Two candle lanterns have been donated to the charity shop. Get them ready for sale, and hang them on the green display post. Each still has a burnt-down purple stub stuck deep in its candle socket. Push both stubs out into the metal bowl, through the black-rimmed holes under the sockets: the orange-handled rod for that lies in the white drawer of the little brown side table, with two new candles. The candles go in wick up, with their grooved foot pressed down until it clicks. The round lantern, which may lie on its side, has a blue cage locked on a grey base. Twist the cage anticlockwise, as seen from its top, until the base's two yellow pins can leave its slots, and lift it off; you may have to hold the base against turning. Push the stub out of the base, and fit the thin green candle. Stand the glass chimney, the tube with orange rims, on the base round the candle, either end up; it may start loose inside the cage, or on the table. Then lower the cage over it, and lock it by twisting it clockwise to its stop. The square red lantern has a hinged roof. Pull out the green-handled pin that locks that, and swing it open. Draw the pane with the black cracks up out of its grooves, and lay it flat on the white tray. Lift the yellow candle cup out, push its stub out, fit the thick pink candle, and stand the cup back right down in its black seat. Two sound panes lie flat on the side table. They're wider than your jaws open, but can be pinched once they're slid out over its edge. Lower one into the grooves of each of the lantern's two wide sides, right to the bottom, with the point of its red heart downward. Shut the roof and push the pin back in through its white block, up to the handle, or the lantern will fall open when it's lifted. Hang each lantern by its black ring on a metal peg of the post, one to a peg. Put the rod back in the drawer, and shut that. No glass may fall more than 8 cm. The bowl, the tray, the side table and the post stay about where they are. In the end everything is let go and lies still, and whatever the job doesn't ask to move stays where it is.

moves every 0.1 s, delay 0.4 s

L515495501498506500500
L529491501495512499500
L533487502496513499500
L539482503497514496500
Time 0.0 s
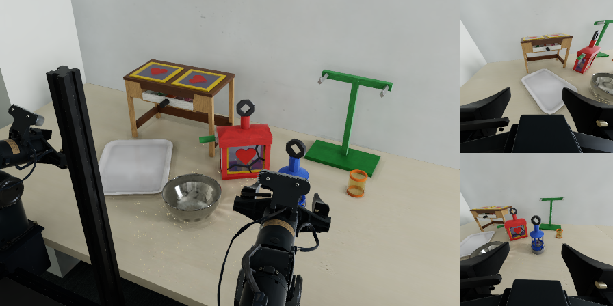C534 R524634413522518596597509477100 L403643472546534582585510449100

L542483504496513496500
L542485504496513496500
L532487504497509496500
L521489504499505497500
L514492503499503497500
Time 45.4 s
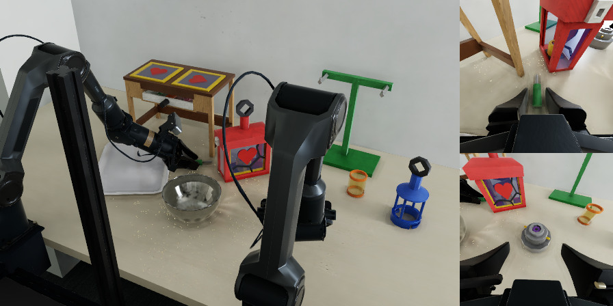C534 R534672446504555583600500495099 L476681505582556514516501401033

L518470467503491485500
L517474472504492486500
L512481481504493489500
L508487488503495492500
L505491491502496494500
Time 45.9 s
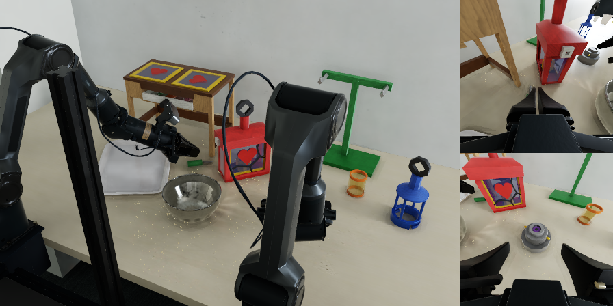C534 R534672446504555583600500495099 L479667497586546521524499403002

L505493491502497496500
L504494491502498496500
L504494491502498496500
L504495491501498496500
L503497493
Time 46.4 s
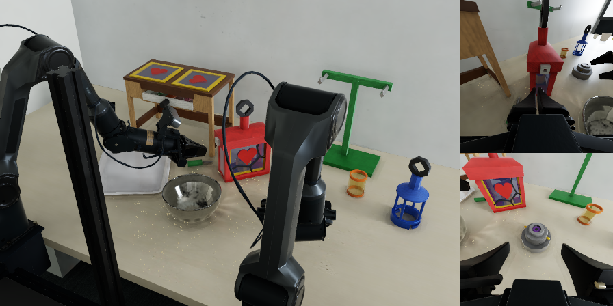C534 R534672446504555583600500495099 L483663492589536529531500405002

L501499495
L500500497
L500501497
L500501497
L500501497
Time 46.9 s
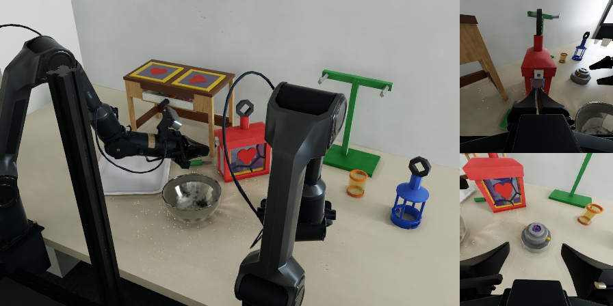C534 R534672446504555583600500495099 L485661490590531532534500406002

L500501497
hold
hold
hold
hold
hold
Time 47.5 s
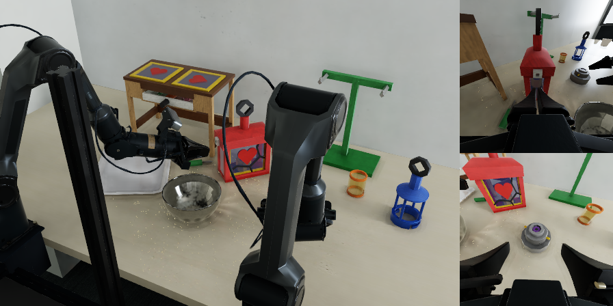C534 R534672446504555583600500495099 L485661489590531532533500406002

L504499502501500499500
L508499503501500498500
L511499504502500497500
L510499504
L509498505
L509498505501500497500
L511498505501500497500
L511499505501500497500
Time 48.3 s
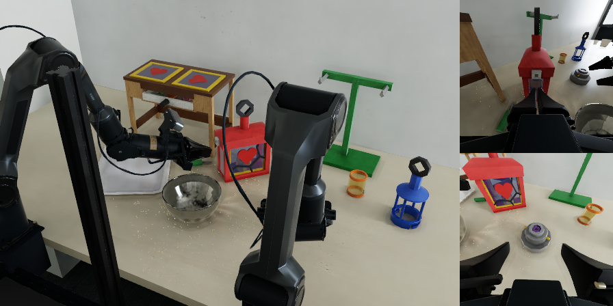C534 R534672446504555583600500495099 L486661489590530532533500406002

L509498504
L506498503
L504498502
L503498502
L503499502
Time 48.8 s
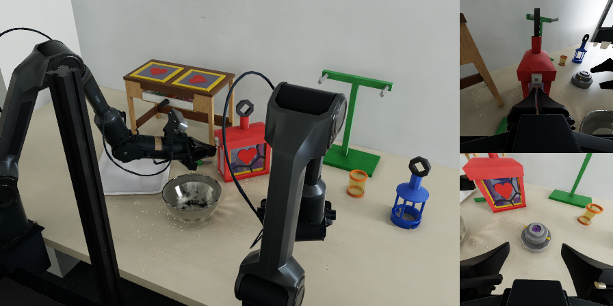C534 R534672446504555584600500495099 L489661490591527532533500406002

L502499502
hold
hold
hold
hold
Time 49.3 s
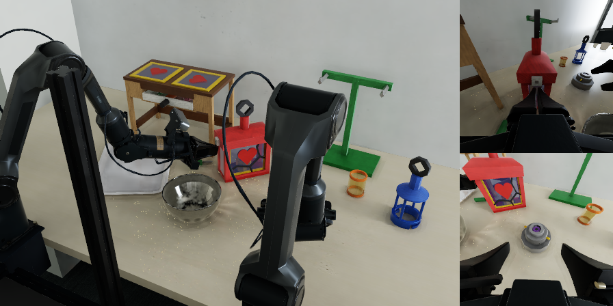C534 R534672446504555584600500495099 L490661491591526532533500406002

L500491500
L501482501
L503472501500500499500
L505465501
L513460502500501497500
L519458503501501497500
L526461504501501497500
L530465504
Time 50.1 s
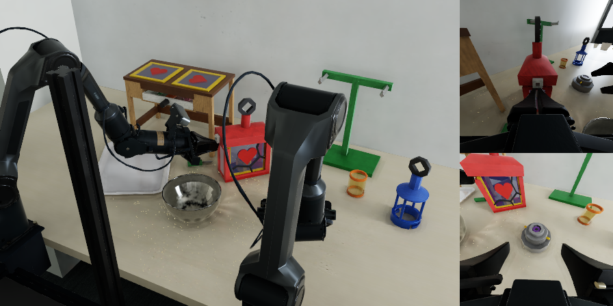C534 R534672446504555584600500495099 L491655491591526533534501406002

L533469505500500498500
L534472506
L536477508500500498500
L536483510
L537489511499500499500
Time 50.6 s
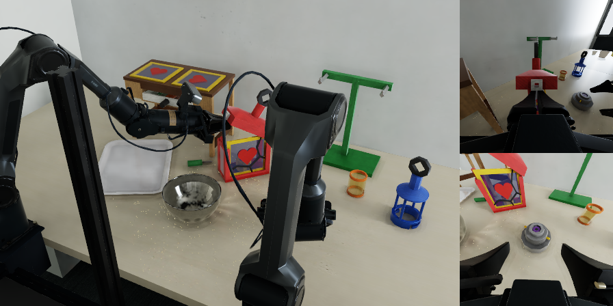C534 R534672446504555584600500495099 L502641494592521533533502406002

L537492512
L535496511499500500500
L531500510499500500500
L527503508
L524505508500500500500
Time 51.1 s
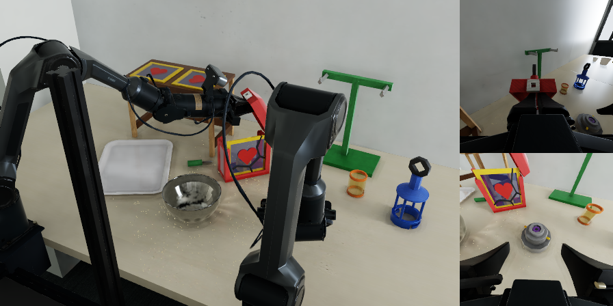C534 R534672446504555584600500495099 L516633498593517533534501406002

L515504504
L507504502
L487503496
L471502492
L462501490
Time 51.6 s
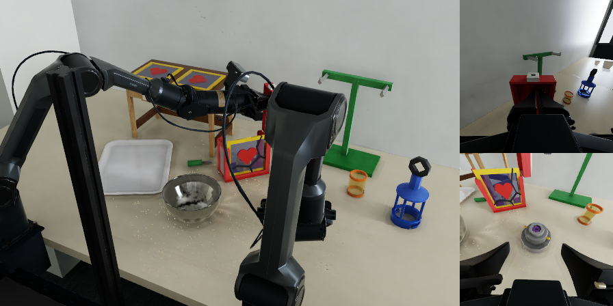C534 R534672446504555584600500495099 L529632503593514533533501406002

L462501487500500501510
L462505486500499501510
L467507486499499502506
L467512486499499503500
L467515486499499504500
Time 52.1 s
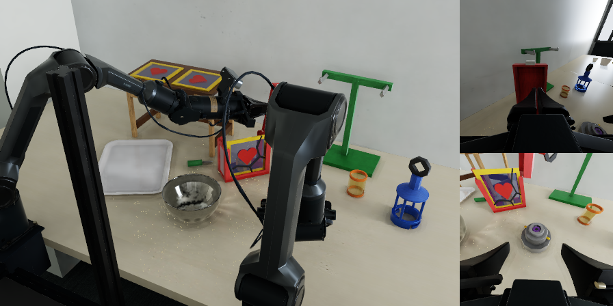C534 R534672446504555584600500495099 L522635499593517532532500405004

L468515487499499503500
L477510492
L481508495500499502500
L483507496
L482507496500499502500
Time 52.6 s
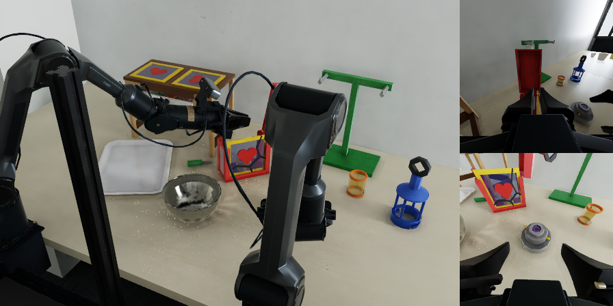C534 R534672446504555584600500495099 L507642491592523532532500405011

L484507497
L487505498
L489503498500499500500
L489502498500499501500
L489502499
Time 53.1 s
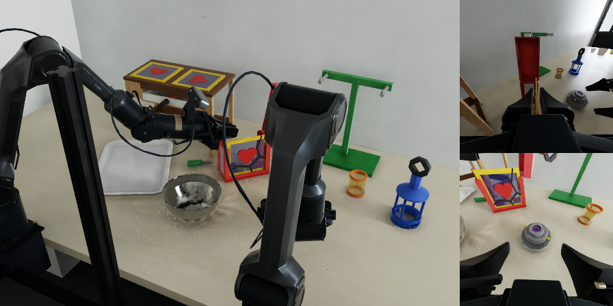C534 R534672446504555584600500495099 L502646488591526532533501405011

L490502499
L491502499
L493500500
L495498501
L496497501
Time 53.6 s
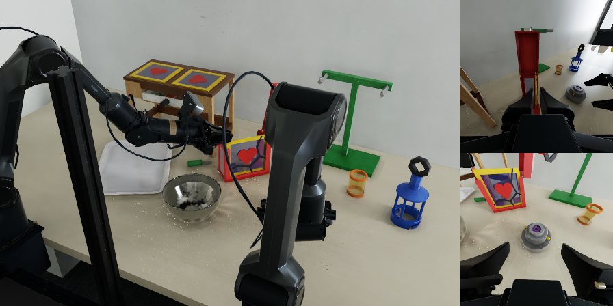C534 R534672446504555584600500495099 L498648487591527532533501406011

L496497501
L496498501
L498499501
hold
hold
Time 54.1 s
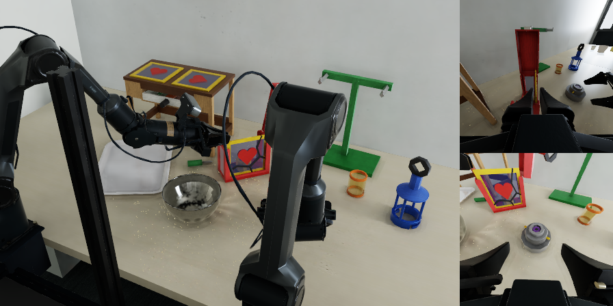C534 R534672446504555584600500495099 L497649487591527532533501406011

hold
L505504501
L508508502
L511509502500501501500
L510508502
L509507501
L509509500
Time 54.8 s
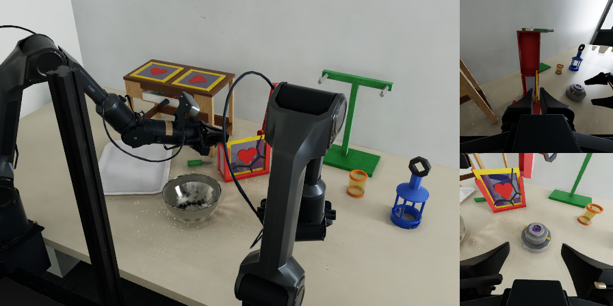C534 R534672446504555584600500495099 L497649487591527533534501406011

L510510500
L510510500
L511510499
L508511499
L506511498
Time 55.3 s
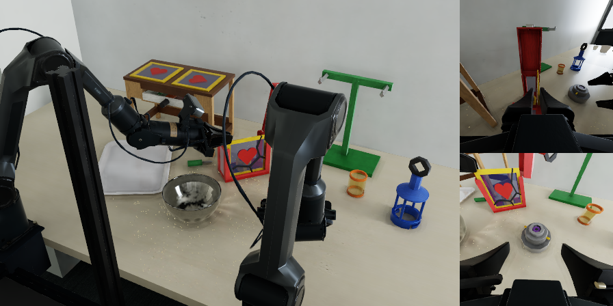C534 R534672446504555584600500495099 L499651489591527533534501406011

L504511497
L503512497
L503512497499501503500
L503512497499501503500
L502511497499501503500
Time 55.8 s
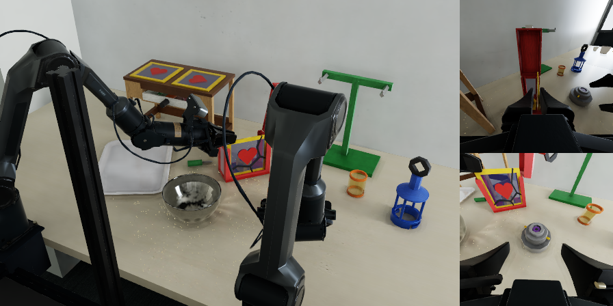C534 R534672446504555584600500495099 L501650489591525533534502406011

L500511497499501503500
L499511497499500503500
L499510497499500503500
L499510497498500503500
L499509498498500502500
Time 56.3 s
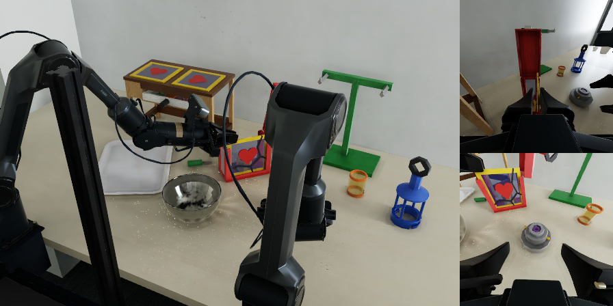C534 R534672446504555584600500495099 L502650489591524533533502406011

L499509498
L499509498
L499509498498500502500
L498509498498500503500
L498509498498500503500
L498509498498500503500
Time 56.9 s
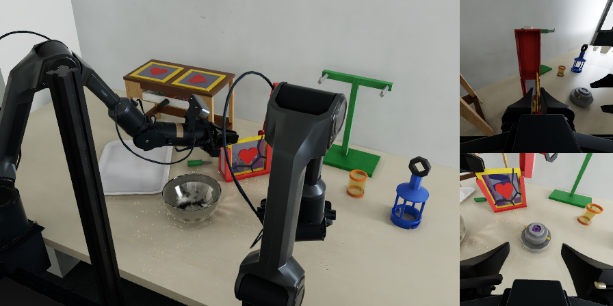C534 R534672446504555584600500495099 L503650489591524533533503406011

L498509498498500503500
L498509498498500503500
L498511497498500503500
L499512497497500504500
L499512497497501504500
L498512497497500504500
L498511498497500503500
L498511497498500503500
L498510497498500503500
L498510497498500503500
L498510497498501503500
L498510497498500503500
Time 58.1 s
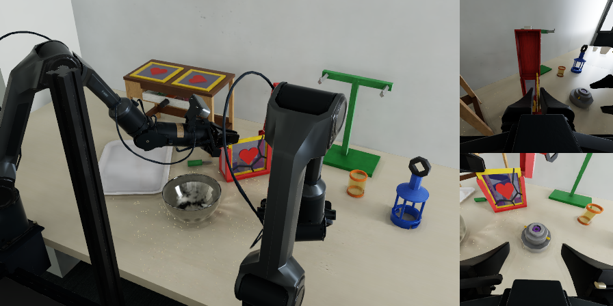C534 R534672446504555584600500496099 L503650489591524533533502406011

L498510498498500503500
L498510498498500503500
L498510497498500503500
L498510497498500503500
L498510497498500503500
L497503497498500503500
L496495496
L496496496498500503500
L497497497
L497501498
L497503498
L497503498
L497506498
L497509498
L497509498
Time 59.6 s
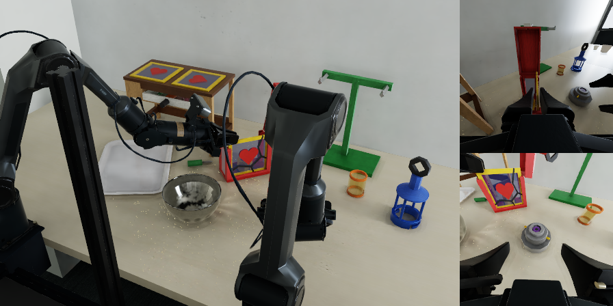C534 R534672446504555584600500496099 L503651489591527533534502406011

L496509498
L496509498
L496509498
L496509498
L496509498
L496509498
L496509498
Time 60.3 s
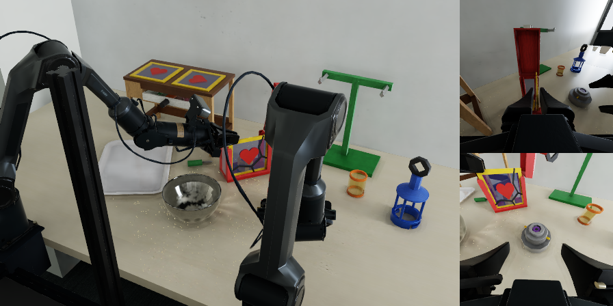C534 R534672446504555584600500496099 L503650489591525533533502406011

L496509499
L496509498
L497507499
L497506499
L497505499
L498505499
L498505499
L498505499
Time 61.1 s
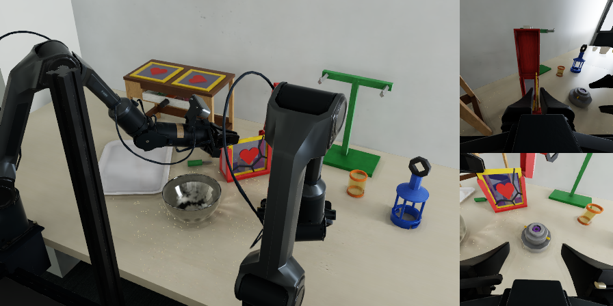C534 R534672446504555584600500496099 L503650489591524533533502406011

L498505499
L498505500
L498505500
L498505499
L498505499
L498498500
L498490499
L491490497
L484489495
L490479500502500496500
L497474504503500493500
L502477506504500493500
L503482506504500493500
L504486506504500493500
L504489506503499493500
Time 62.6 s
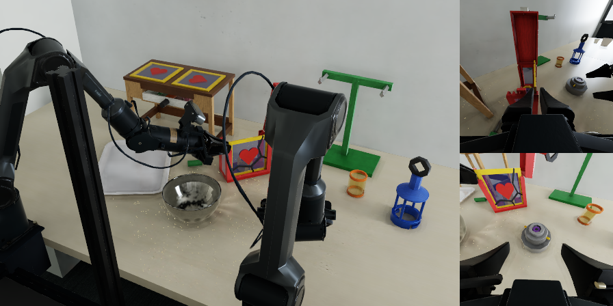C534 R534672446504555584600500496099 L498656485589534531533501406011

L504489507503499494500
L503488506503499495500
L503489506503499496500
L505489507502499497500
L508488508502499497500
